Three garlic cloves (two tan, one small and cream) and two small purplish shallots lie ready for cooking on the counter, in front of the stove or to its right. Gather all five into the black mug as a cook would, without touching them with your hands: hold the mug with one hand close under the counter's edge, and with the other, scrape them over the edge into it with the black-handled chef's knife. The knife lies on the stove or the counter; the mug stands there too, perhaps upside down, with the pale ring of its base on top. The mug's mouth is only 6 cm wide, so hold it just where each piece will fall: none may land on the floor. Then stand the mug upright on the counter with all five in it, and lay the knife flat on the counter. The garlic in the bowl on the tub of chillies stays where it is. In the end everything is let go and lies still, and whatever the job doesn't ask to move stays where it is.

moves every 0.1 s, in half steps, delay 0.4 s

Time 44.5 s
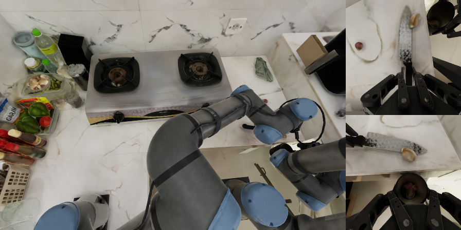C565 R655701295497585553600500507070 L619684319508598515489516402026

L500494492
L502494492
L500494492
L502494492500498500490
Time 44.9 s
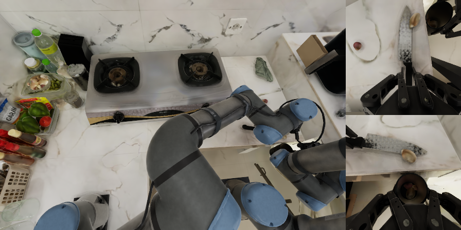C565 R655701295497585553600500507070 L619684318509599514490515402026

L501494496
L503494497
L502496499
hold
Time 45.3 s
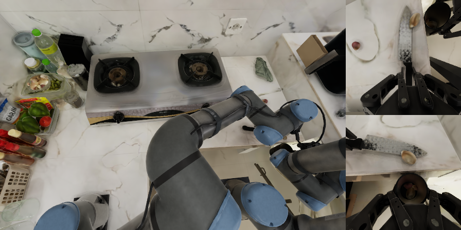C565 R655701295497585553600500507070 L619684317508599514490515402026

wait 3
L501500490498498499490
L499500479
L500500469496498499490
L500498469496498501490
L501498471
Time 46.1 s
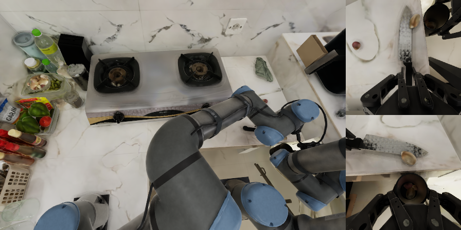C565 R655701295497585553600500507070 L619683317508599514491515402026

L499500471498496501490
L499500471
L500500469496496499490
L500498475498504499490
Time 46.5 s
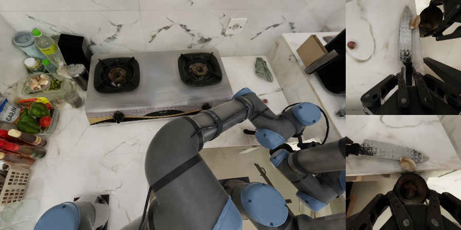C565 R655701295497585553600500507070 L619683312508599512492512401026

L501498480498510499490
L501498490500510500490
L501496496
L497478528502496501490
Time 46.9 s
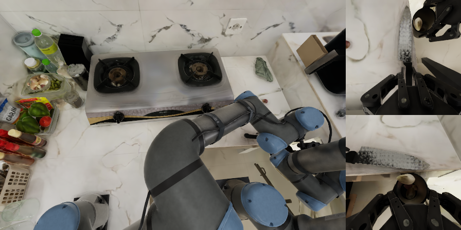C565 R655701295497585553600500507070 L619683307507599511494511401026

L492462556506492500490
L486442592512488501490
L481436603514486502490
L483428613514484502490
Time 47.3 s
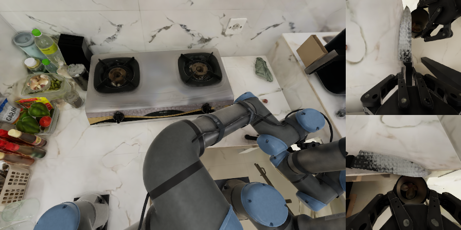C565 R655701295497585553600500507070 L619683305508599510490511401026

L479434612514482502490
L482444601512484501490
L484452587510486501490
L491476549506494500490
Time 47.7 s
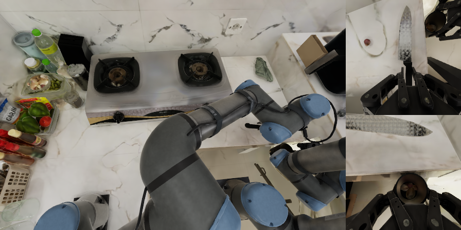C565 R655701295497585553600500507070 L617672320506598517497517402026

L496494522
L498508501
hold
hold
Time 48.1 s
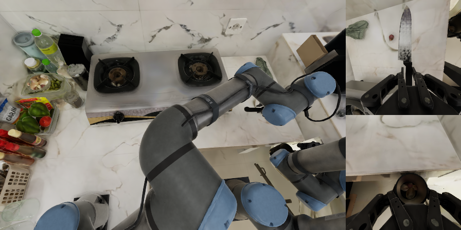C565 R655701295497585553600500507070 L614661337504597525506525403026

hold
hold
L499506510500496500490
L497512520502494501490
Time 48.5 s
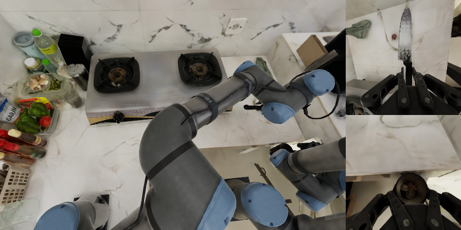C565 R655701295497585553600500507070 L614662339504597526506525404026

L495520528504492501490
L493524527504492501490
L495522528504492501490
L495520528504492501490
L495522528504492501490
L495524528504492501490
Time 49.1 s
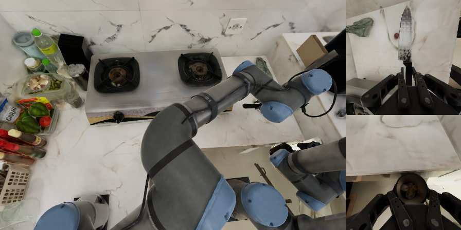C565 R655701295497585553600500507070 L613663342503596527509527404026

L494524530504492501490
L494524530504492501490
L494522530502492501490
L497524528502492501490
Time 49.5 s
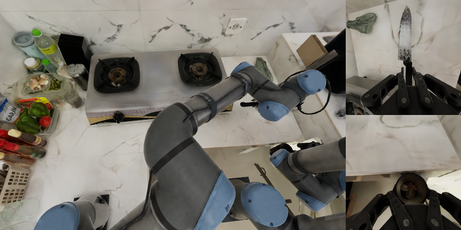C565 R655701295497585553600500507070 L612666347502595530514530405026

L495522528504492501490
L495522526504492501490
L493520525504492501490
L495522526502492501490
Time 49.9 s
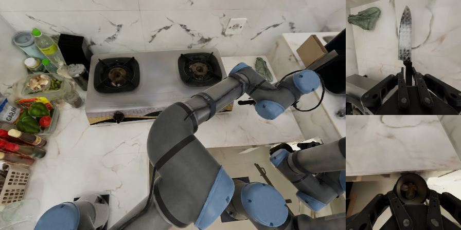C565 R655701295497585553600500507070 L612670352500595532518532407026

L494526523504492501490
L496528524504492501490
L496534515
L498536508
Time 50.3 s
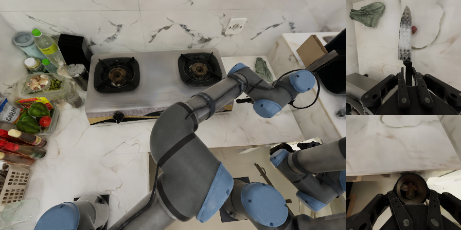C565 R655701295497585553600500507070 L611672356498594534522534409026

L500536500
L501538496
L504530486498500499490
L506520477496502499490
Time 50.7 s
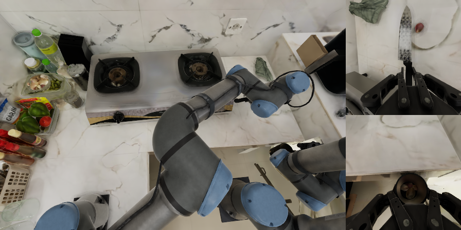C565 R655701295497585553600500507070 L610677360496593536526536410026

L508510469494504498490
L512500468494504498490
L512500468494504498490
L511500466494504498490
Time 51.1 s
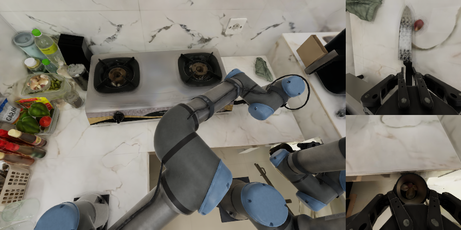C565 R655701295497585553600500507070 L610682359496593536526536410026

L509498467495504497490
L511498468494504498490
L511500468492504498490
L511500468492504498490
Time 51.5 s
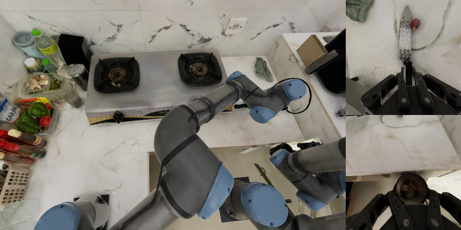C565 R655701295497585553600500507070 L612683353498595533524532408026

L509502467494504498490
L511498468494504498490
L509498467494504498490
L509500465494504498490
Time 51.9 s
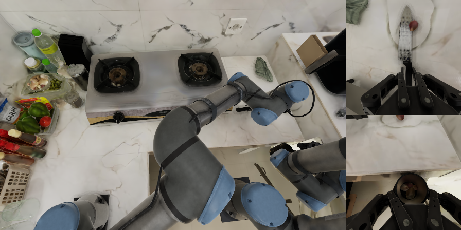C565 R655701295497585553600500507070 L614683348500596529522528407026

L507500467494504498490
L509500467494504498490
L507500467494504498490
L509500465494504498490
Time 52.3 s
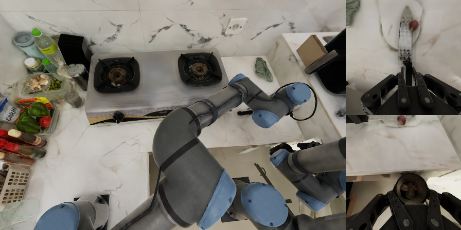C565 R655701295497585553600500507070 L615683342501597525520524405026

L509498467494504498490
L509498467494504498490
L507500467494504498490
L507500465494504498490
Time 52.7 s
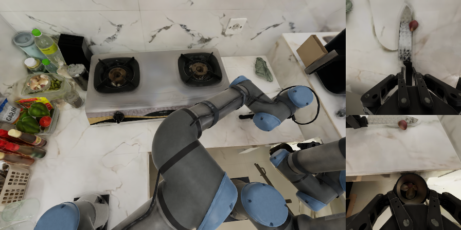C565 R655701295497585553600500507070 L617683336503598522518521404026

L507500467494504498490
L507498467494504500490
L505500466494504500490
L505500466494504500490
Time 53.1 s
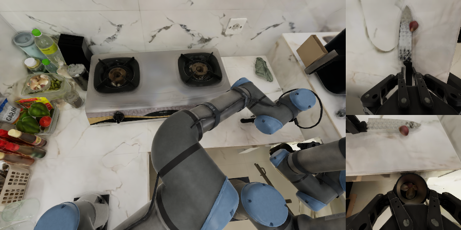C565 R655701295497585553600500507070 L618683331504598518516518403026

L504498478
L505498481496502499490
L503498480496502499490
L504498476
